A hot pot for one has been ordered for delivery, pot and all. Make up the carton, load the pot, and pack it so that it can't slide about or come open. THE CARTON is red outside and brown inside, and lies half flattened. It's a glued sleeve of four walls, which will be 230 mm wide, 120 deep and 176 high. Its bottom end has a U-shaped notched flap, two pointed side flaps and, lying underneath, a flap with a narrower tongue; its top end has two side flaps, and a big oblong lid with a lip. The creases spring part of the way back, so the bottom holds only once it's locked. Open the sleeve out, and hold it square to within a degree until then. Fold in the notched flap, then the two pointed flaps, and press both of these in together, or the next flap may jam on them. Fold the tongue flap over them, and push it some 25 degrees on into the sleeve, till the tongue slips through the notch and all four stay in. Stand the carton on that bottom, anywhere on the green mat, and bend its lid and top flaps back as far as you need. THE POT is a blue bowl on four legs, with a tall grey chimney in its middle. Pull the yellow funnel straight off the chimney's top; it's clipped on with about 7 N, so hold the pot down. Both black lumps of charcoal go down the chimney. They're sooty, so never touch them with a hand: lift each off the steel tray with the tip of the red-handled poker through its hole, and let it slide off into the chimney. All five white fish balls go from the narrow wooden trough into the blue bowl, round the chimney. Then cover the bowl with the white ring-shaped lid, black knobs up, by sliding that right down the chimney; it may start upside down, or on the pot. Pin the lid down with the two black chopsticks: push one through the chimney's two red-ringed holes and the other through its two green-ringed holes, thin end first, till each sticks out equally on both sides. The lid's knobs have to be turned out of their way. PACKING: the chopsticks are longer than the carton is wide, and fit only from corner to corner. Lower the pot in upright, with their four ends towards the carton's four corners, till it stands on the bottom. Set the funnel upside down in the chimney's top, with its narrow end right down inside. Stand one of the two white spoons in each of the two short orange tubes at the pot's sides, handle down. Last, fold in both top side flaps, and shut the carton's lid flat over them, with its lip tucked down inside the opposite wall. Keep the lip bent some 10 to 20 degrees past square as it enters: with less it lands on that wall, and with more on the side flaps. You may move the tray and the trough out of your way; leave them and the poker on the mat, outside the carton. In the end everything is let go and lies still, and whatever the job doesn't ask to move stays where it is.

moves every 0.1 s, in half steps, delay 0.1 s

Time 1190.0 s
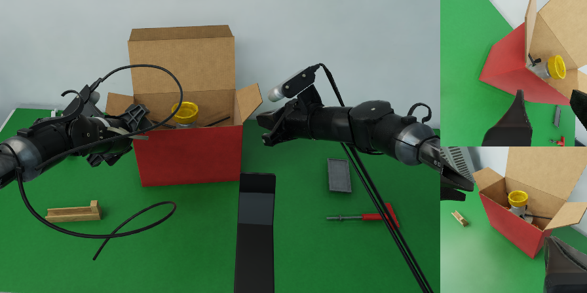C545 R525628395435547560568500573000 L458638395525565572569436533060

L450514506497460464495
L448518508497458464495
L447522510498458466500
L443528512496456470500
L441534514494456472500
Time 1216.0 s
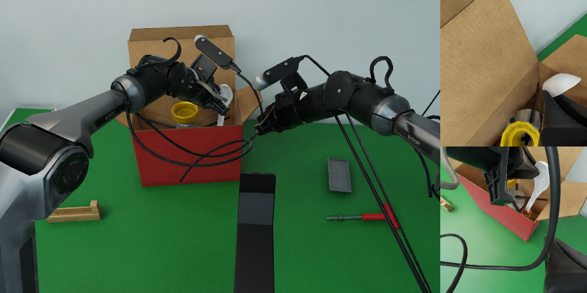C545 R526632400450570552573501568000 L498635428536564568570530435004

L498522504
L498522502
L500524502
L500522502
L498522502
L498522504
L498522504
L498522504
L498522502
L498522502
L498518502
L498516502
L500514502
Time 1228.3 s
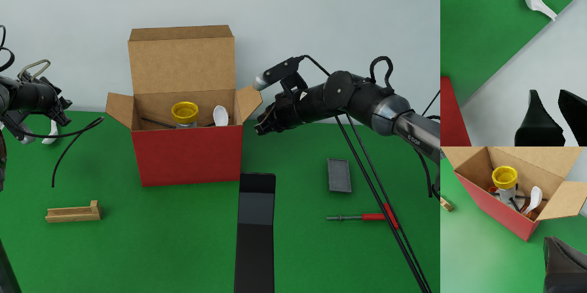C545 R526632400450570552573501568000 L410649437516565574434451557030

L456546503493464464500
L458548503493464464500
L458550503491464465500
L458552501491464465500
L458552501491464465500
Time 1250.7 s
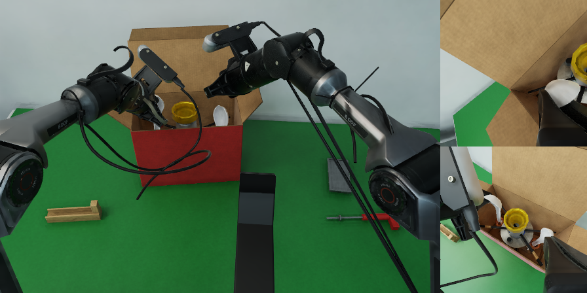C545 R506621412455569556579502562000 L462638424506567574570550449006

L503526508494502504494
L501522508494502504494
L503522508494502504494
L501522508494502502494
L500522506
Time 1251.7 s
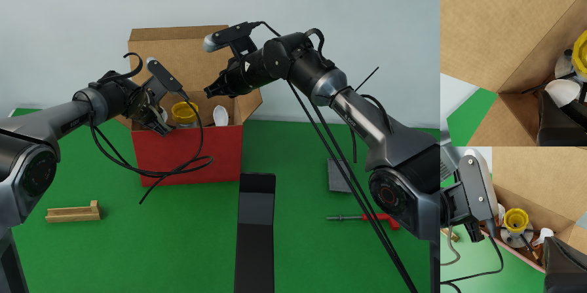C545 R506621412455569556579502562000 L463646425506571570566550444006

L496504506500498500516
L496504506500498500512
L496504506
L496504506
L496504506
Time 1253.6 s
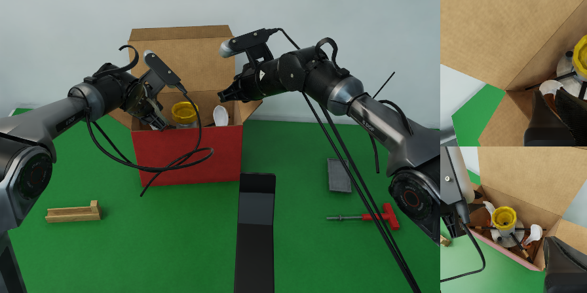C545 R515623412457563565583501555000 L461639424504571570566551445021

R582498518527524518500 L465434488521488488500
R575504517527522516500 L448442496529482480496
R569510515527522516500 L434450503532480478500
R563518515527520514500 L430456501534480473494
R557526516527520512500 L430458501534484471500
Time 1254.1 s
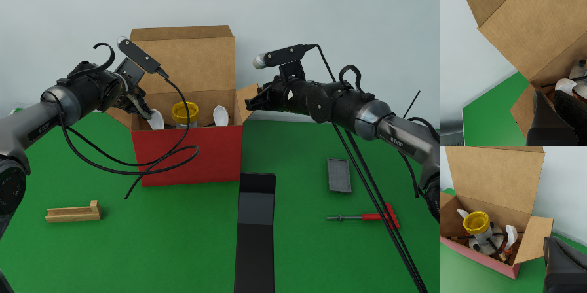C545 R528628414462547579590501543000 L451629424503557582578550463016

R549536518525518510500 L431468495532486468494
R541544519525518508500 L433476491530488466500
R529532516516512505500 L441492482525492462500
R521522509508508501500 L448506478521496460500
R516508505 L462522475515500459500
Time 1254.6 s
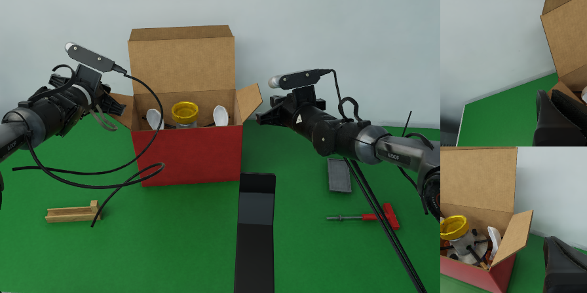C545 R533636416466535588593501536000 L436626422506539592591535480010

R514502503 L474530474509502461500
R512504501 L484528475506502468500
R512504501 L492524478502502474489
R512504501 L497524482499504480489
R512504501 L499524484497504482500
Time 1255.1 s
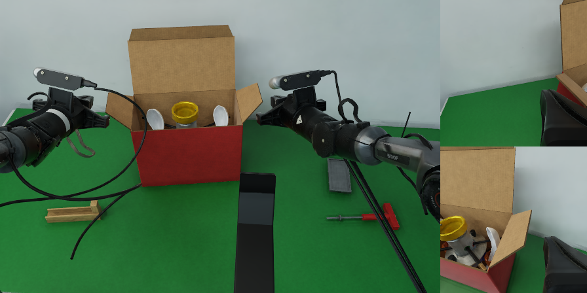C545 R534636417467534588594501535000 L432632418514533593597515481000

R512504501 L499526486497504486500
R510504501 L499526486497502488500
R510504501 L499526488497502488500
R510504501 L499524488495502488500
R510504501 L499522488495502488500
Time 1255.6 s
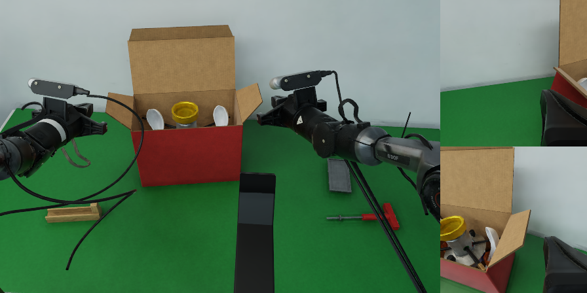C545 R534636417467534588594501535000 L431635416518532593597507478000

R508502501 L501518490495500492500
R508504501 L502514494
R508504501 L500512496
R508504501 L500510496
R508502499 L500510496
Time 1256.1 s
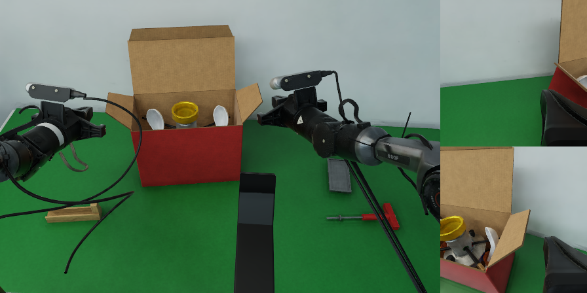C545 R534636417467534588594501535000 L431636416519533593597505478000

R508504501 L500508496
R508504501 L500508496
R508504499 L500508496
R508502501 L500508496
R508504501 L500510496
R508502501 L500510496
R508502501 L500508496
R508502501 L500506498
R508504501 L500506498
R508502501 L500504498
R506502500 L500504498
R506502500 L500504498
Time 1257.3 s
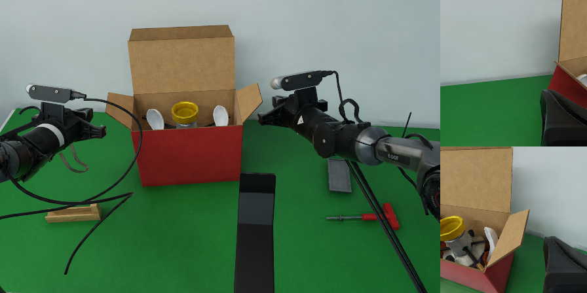C545 R534636417467534588594501535000 L431637415519533592597505478000

R506502500 L500504498
R504502500 L500504498
R504502500 L500504498
R504502500 L500504498
R504502500
R504502500
R504502500
hold
R484514507 L521512511502502500500
R465528513 L542524521
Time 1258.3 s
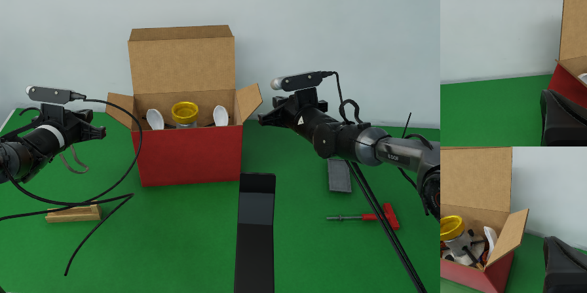C545 R535637417468534588594501534000 L431638415519533592598503479000

R449520514 L556512524
R437500511502502500500 L558494520
R438468504 L553464514
R440448500 L551446510
R436450499 L557442508
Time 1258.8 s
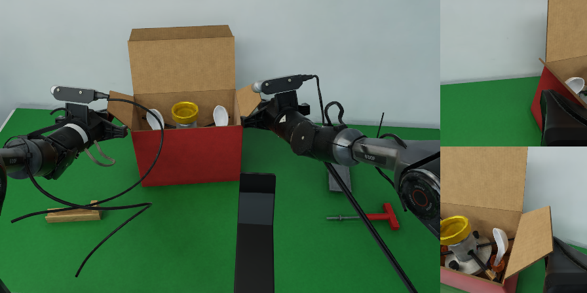C545 R525637419470534589595500532000 L443639419520535592598502478000

R427460495 L563444507
R419484492 L569462507
R415502492 L573478507
R419524494 L569502505
R425538493 L567524507
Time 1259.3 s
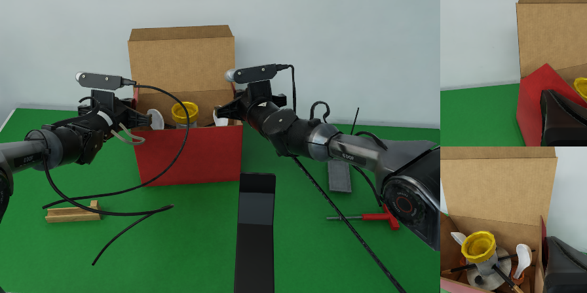C545 R512634419471534590595500531000 L456634420519534592598503479000

R428500473504496502500 L545492511508504501514
R431458455508496503500 L525450512514506501508
R427448435513494507500 L507436516518508499511
R431452427519494507500 L497440518520510499505
R438460424521496509500 L489446519522510498500
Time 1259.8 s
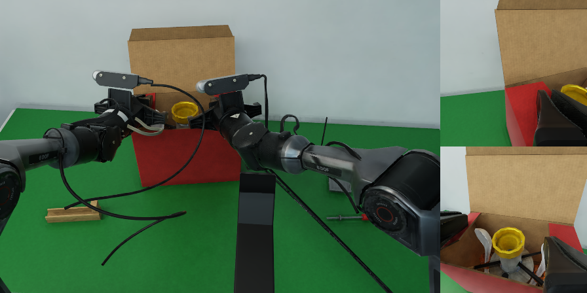C545 R499632411470529591595499532000 L461632422522529593597503476013

R460472449516496505500 L491454515518506499500
R462482449517494507500 L491458515518508499510
R456486441519490509500 L487462517516510497510
R449490430521490511500 L485462521518512497506
R456486445517490509500 L491470517514510499500
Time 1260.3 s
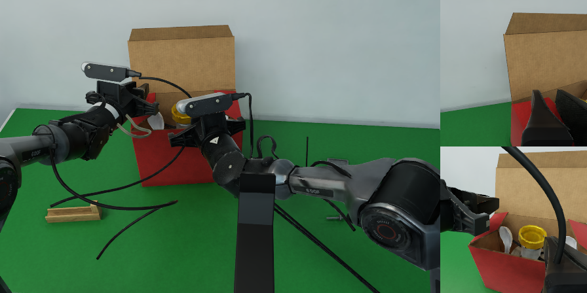C545 R490632399466517592594498535000 L457626425527519594596503472023

R458494445517488509500 L493474517512512499510
R453504439517486509500 L489474519512514499509
R449512432519484511500 L487472521512516497505
R456512445513484507500 L491476515508512499500
R474506468508490505500 L491476519508518499510
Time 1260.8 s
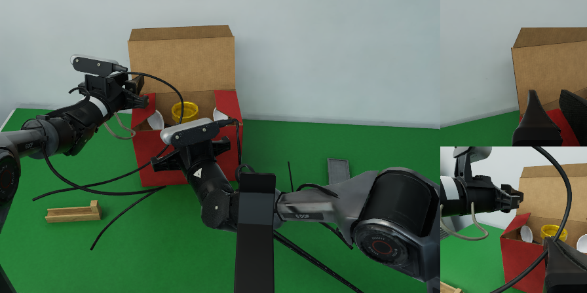C545 R482633388458505591591499542000 L454623429534513593594502466032

R487500487504494502500 L486474525508522497510
R494498494 L482476531506530500515
R494502496 L484478531504534502510
R496502496 L488482531500538506514
R496502496 L490486531497538508510
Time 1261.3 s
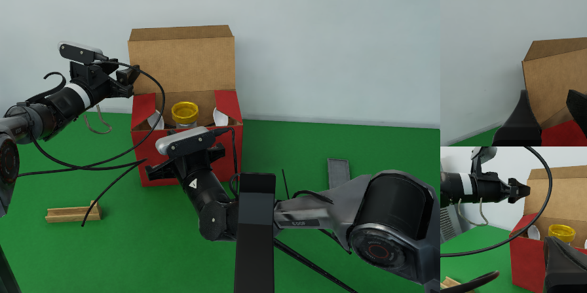C545 R481633387457504590590499543000 L450620435550510586586501450055

R494502494 L503492538495532510509
R494502494 L513498543495526510500
R496502496 L532504550497516508500
R496502496 L546506555498508504500
R496502496 L549500514500504502487
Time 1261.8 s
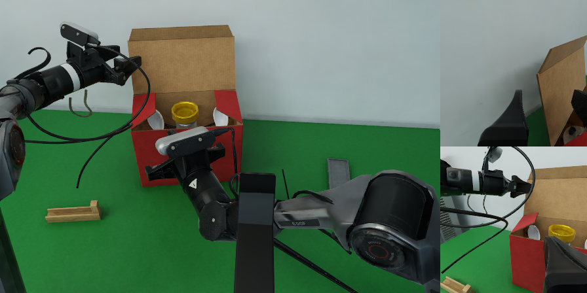C545 R481633387457504590590499543000 L453620445563514576577502436064

R496502496 L544494475500500504487
R496502496 L524490448505498508489
R496502496 L509484437511498511495
R496502496 L504488446520502521495
L505496456526506530500
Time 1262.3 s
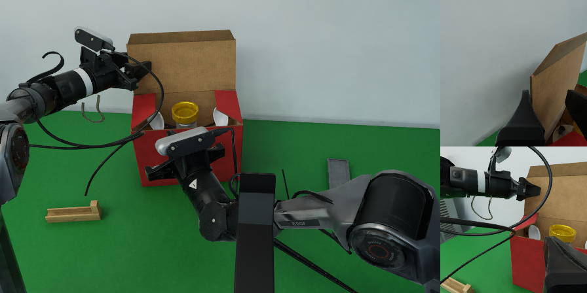C545 R481633387456503590590499544000 L458621437563516576577506436047

L503500462531508536500
L503502462533510538500
L503504464533512538495
L503504464533512538495
L504506466533512538493
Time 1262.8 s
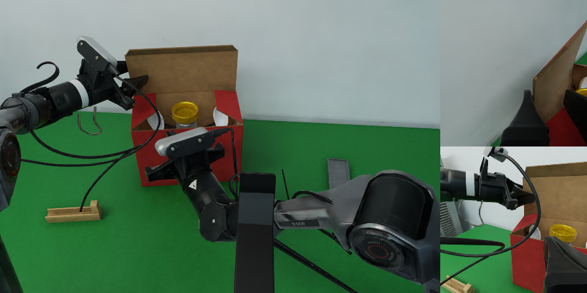C545 R481633387456503590590499544000 L457623431563517576568535436042

L504508466533512540495
L504510468533512540494
L506510468533512540500
L506512470533512538493
L504512472533512538495
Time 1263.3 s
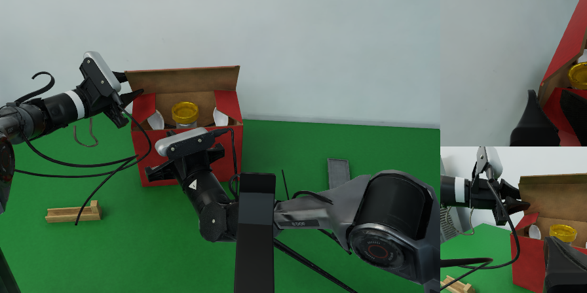C545 R481633387456503590590499544000 L457626425563519575551563442032

L504512472533512538493
L504514474533512538495
L504514476535512538492
L502514478535512538494
L505508482524510526500
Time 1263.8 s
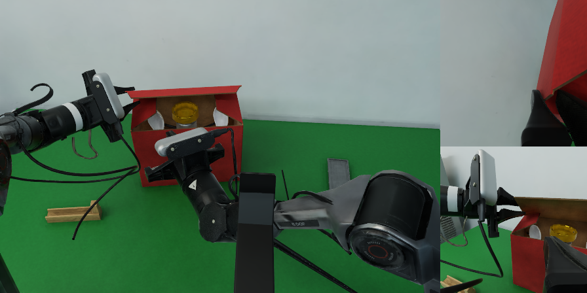C545 R481633387456503590590499544000 L456630421563519575528584455021

L505510482522508524493
L505512484522508522493
L505512484522508524500
L505514484522506522494
L505514486522506522494
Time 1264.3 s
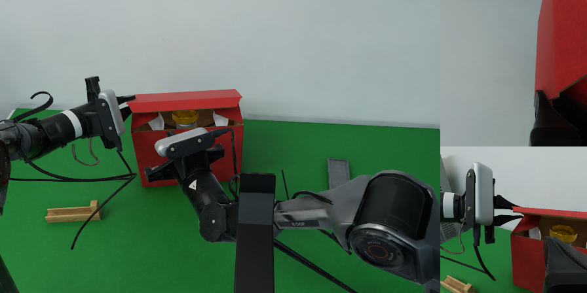C545 R481633387456503590590499544000 L456632419563518575515593465013

L503516486522506522500
L503514488515506517500
L503512490509504511500
L503510492502504506500
L504510494
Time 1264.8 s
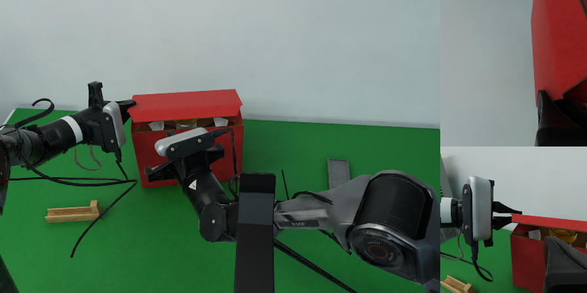C545 R481633387456503590590499544000 L456633417564516576504597476008

L504510494
L504510494
L504510494
L504510494
L504510494
L504508496
L502508496
L502504498
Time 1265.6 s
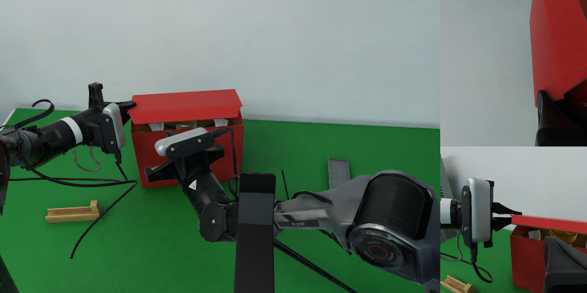C545 R481633387456503590590499544000 L456634417564516575504597476008

L502504498
L502504498
L502504498
L502504498
L502504498
L502504498
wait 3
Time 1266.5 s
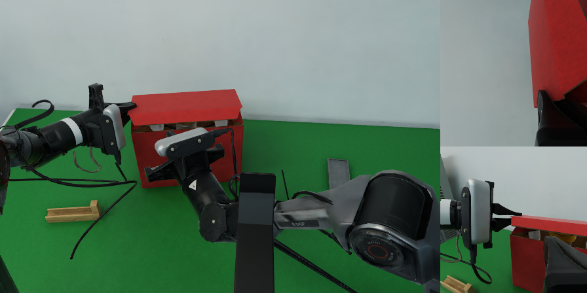C545 R481633387456503590590499544000 L457634416564517575503597475008

hold
hold
R490490525 L500496502500498500492
R479480548500498502500 L500494504496494500492
R474478558 L500494502
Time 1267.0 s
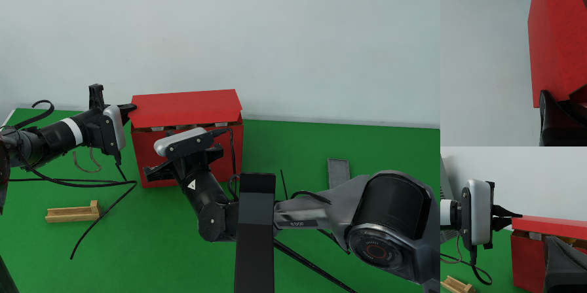C545 R479633389455503589589500545000 L457634416564517575503597475002

R479480564500496500500 L500496502
R488496551 L498496504
R493508541 L498496504
R498524524496498496500 L500488504502498498498
R499534516494498496500 L502480504
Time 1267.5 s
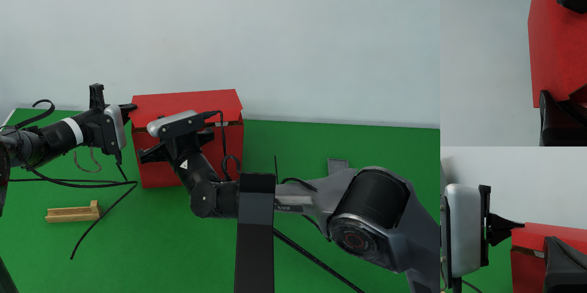C545 R476634397454504589589499546000 L457634416564518575503597475002

R501536512492500497500 L504474504506498496498
R503546512490500497500 L506470504506500496498
R505554516490502495500 L508466501508500495498
R507560518488502495500 L510460501510502493498
R509562519488502495500 L514458499510504493498
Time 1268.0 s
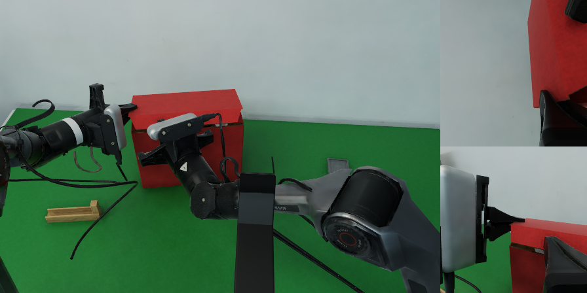C545 R476636398454504589589499546000 L457634416564518575503597475002

R512564521486502495500 L516454497512504493498
R514562523486504495500 L518456495510506493498
R518558525488504495500 L520458495510506493498
R520554527488504495500 L520462493510506495498
R520548529490506497500 L521464490510508495498
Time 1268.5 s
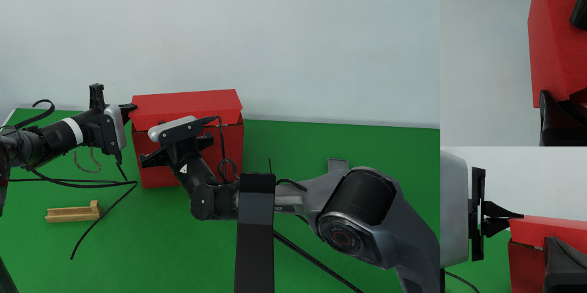C545 R476639399454505589589500546000 L457634416564518575503597475002

R522538532492506497500 L523468488508508495498
R525530534494508498500 L523470488508508495498
R522518530494506500500 L523470488508508495498
R522504530498506502500 L525474486506510498498
R525496534500508504500 L525478486506510498498
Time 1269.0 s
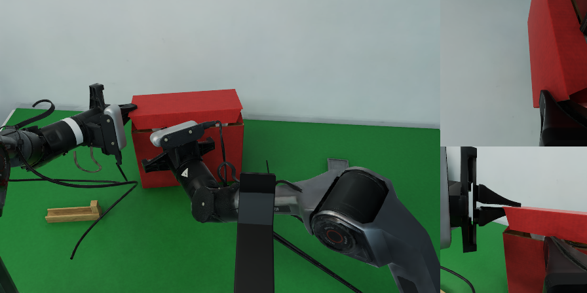C545 R476643401455508589589499546000 L457634416564518575503597475002

R525494536500508504500 L525478486506510498498
R525494534500508504500 L525478486506510498498
R525494534500508504500 L525478486506510498498
R525494534500508504500 L525478486506510498498
R525494534500508504500 L525478486506510498498
R525494534500508504500 L525478486506510498498
R525494534500508504500 L525478486506510498498
R525494534500508504500 L525478486506510498498
R525494534500508504500 L525478486506510498498
R513494517502504504500 L515484491504506498498
R502496502506500504500 L508490497502500498498
R501494486506500504500 L502492502500498500498
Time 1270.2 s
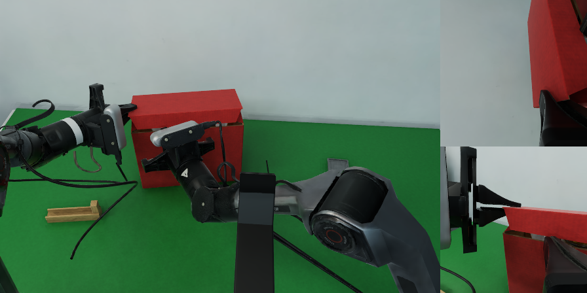C545 R476643401454506589589500546000 L457634416564518575503597474002

R500494472506500504500 L498496504500496500498
R502494478 L498496504
R501478480 L498496504
R503462488 L498496504
R503456492 L498496504
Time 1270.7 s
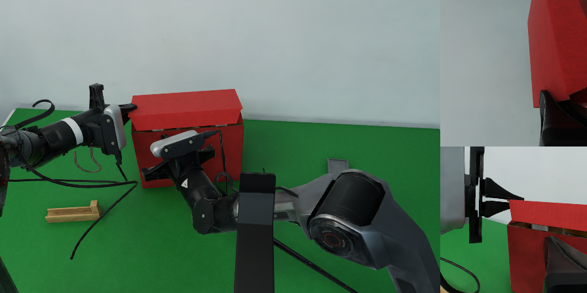C545 R476644397454505589589499546000 L457634416564518575503597474002

R504458496 L498496504
R504464500 L498496504
R504466502 L498496504
R502466502 L498496502
R500464502 L498498502
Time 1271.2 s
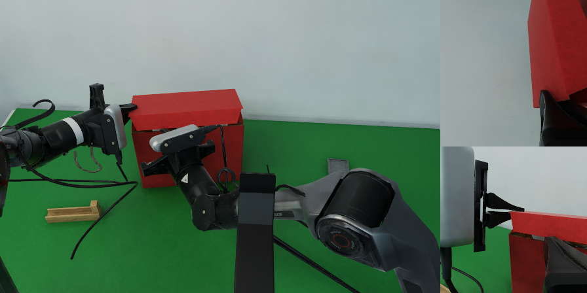C545 R476640396454504589589499546000 L457634416563518575503597474002

R500464502
R500468502 L498498502
R500472502 L496498502
R500474502 L496498502
R500476502 L496498502
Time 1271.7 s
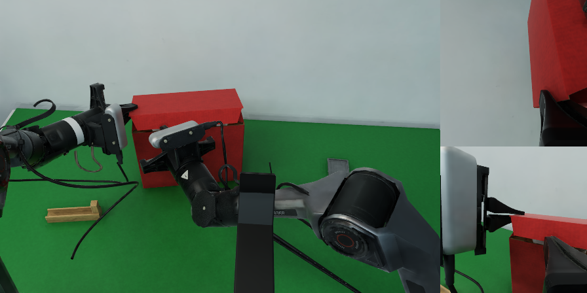C545 R476638396454504589589499546000 L457634416563518575503597474002

R500480502 L496498502
R500484502 L496498502
R500486502 L496498502
R502486502 L496498502
R502486502
R502486502
R502488502
R500488502
R500490502
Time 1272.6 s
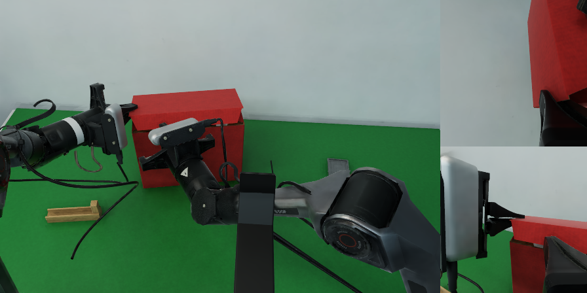C545 R476637396454504589589499546000 L457634416563518575503597474002

R500490502
R502492502
R502492502
R502492502
R500492502
R500492502
R502492502
R502494502
R502494502
R502494502
R502496502
R502496502
R501496508
R501496514
R501496520
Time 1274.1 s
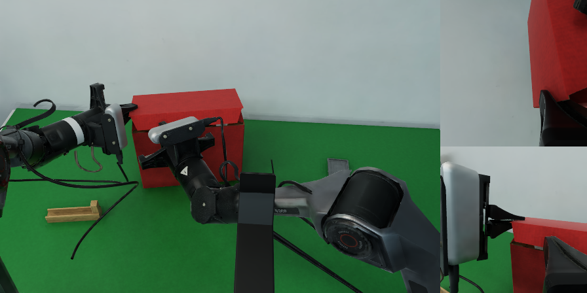C545 R476636397454503589589500546000 L457634416563518575503597474002

R500502526
R504516526498500496500 L504494500
R506532524496500494500 L506488498502502498498
R507540520494502494500 L508486495504504498498
R507540520494502496500 L512484493506506498498
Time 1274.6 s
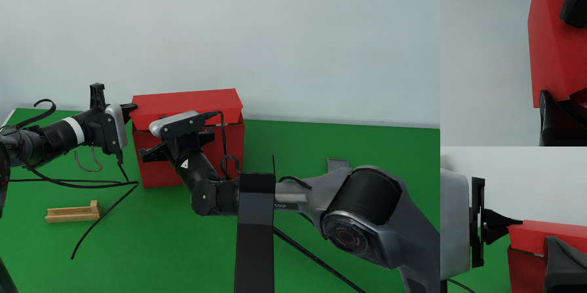C545 R476636400454505589589500546000 L457634416563518575503596474002

R505530516 L510484495506506498498
R509528517 L514484493506506498498
R512532523496504496500 L515482491506508498498
R514534525496504496500 L517482489506508498498
R516534529496506496500 L521482486506510498498
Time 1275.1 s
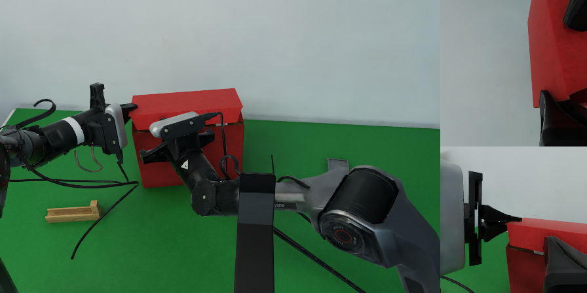C545 R476637400454504589589500546000 L457634416563518576504596474002

R520536533496506498500 L523484484506512498498
R523536534496508498500 L525484482506512498498
R524536530496506496500 L525484482506512498498
R524534528496506496500 L525484482506512498498
R524534528494506496500 L525484482506512498498
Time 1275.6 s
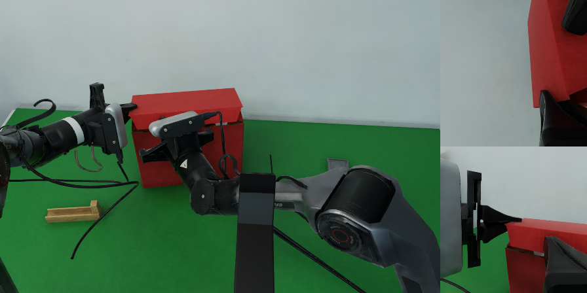C545 R476637401454504589589500546000 L457634417563518576504596474002

R524534528494508496500 L525484482506512498498
R524534528494508496500 L525484484506512498498
R524534528494506496500 L523484484506512498498
R524534528494506498500 L525484482506512498498
R524534528494506498500 L523484482506512498498
R527532536496508498500 L527486482506514500498
R529532542496510498500 L529488480504514500498
R531530546496510498500 L528490478504516500498
R531526544498510498500 L528494478504514500498
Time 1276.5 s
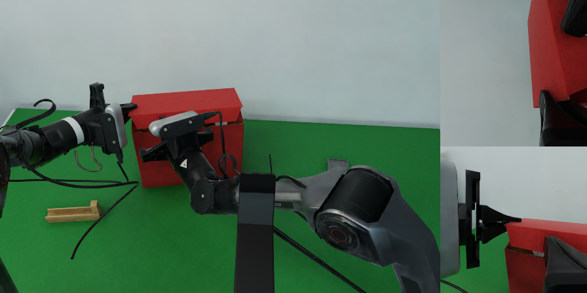C545 R476637402454504589589501546000 L457634417563518576504596474002

R533520542498510500500 L526498478504514502498
R533520540500510500500 L526504478506514502498
R533518540500510500500 L526510476506514502498
R533518540500510500500 L528508476506514504498
R533518538500510500500 L528508476506516504498
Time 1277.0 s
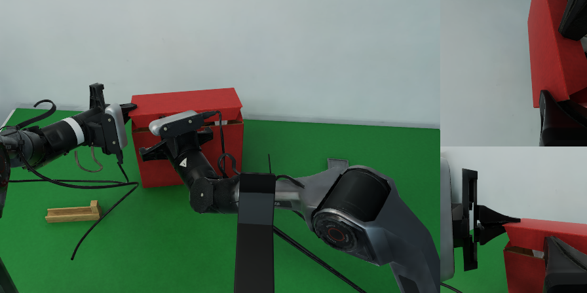C545 R475638403454503589589501546000 L457634416562518576504597475002

R535516538500510500500 L528506476504516502498
R535516538500510500500 L528506478504516502498
R535516538500510500500 L528506478504516502498
R535516538500510500500 L528506476504516502498
R535516538500510500500 L528506476504516502498
R535516538500510500500 L528506476504516502498
R535518536500510500500 L528512476506516504498
R535518536500510502500 L528518476508516503498
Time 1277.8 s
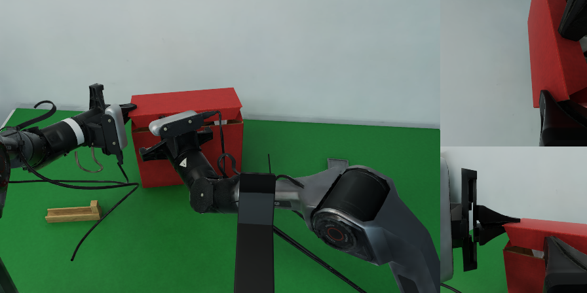C545 R475638403454503589589500546000 L457634416562517576504597475002

R535520538500510502500 L528524474510516505498
R535518536500510502500 L528528474510514505498
R537514535502512502500 L528532472508514505498
R537510535502512502500 L528536472507516508498
R537506535502512502500 L530538472505516508498
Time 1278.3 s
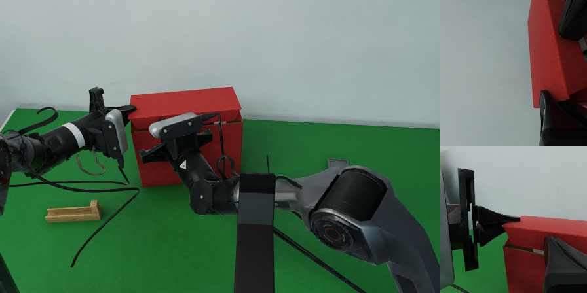C545 R475640403454504589589501546000 L456635416561513578503598481002

R539502535502512502500 L530542470505516508498
R539500535504512502500 L530546470505516508498
R539500535504512504500 L530548470505516508498
R539496535504512504500 L530552468505516510498
R539492535504512504500 L530554468503516510498
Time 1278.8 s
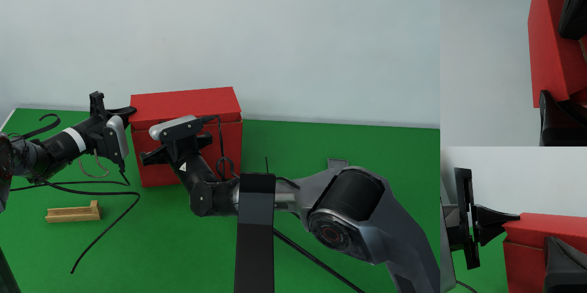C545 R475642403454505589589500546000 L456636416561509578502599487002

R539490535504512504500 L530554468501516510498
R539488537504512504500 L530550470499516508498
R539486537506512506500 L530548470497516508498
R539486537506512506500 L530546470495516508498
R539486537504512506500 L530546470493516509498
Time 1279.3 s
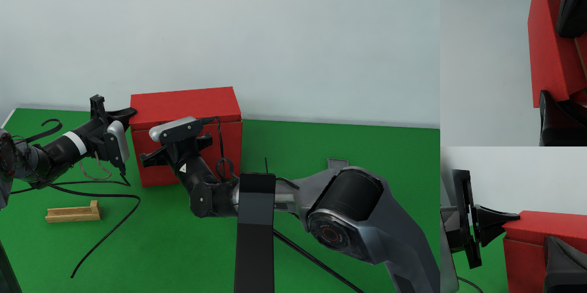C545 R475642403454505589589500546000 L456637416562506579502600491002

R539486537506512504500 L530546470493516509498
R539486537506512504500 L530546468493516509498
R539486537506512506500 L530548468493516509498
R539486537504512506500 L530548468493516509498
R530486526504508504500 L522536476494510506498
R523486514504504502500 L513528485496506504498
R522486504504502500500 L507520491498504502498
R524488496504500500500 L502514496500502500498
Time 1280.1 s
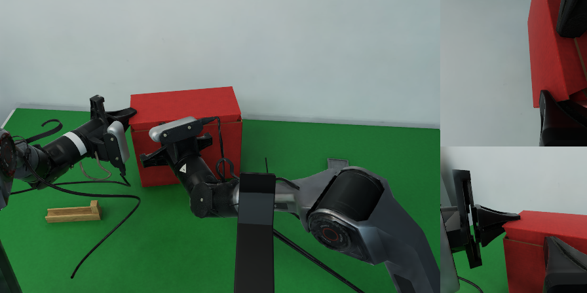C545 R476642403454505588589500546000 L456637416561506579502600491002

R531476486502498500500 L504516494498502502514
R534466473500496500500 L503518492498502502506
R527466488490482501500 L503518492498502500508
R518472505480472499500 L503520492
R509490513476470496500 L497518484494502498500
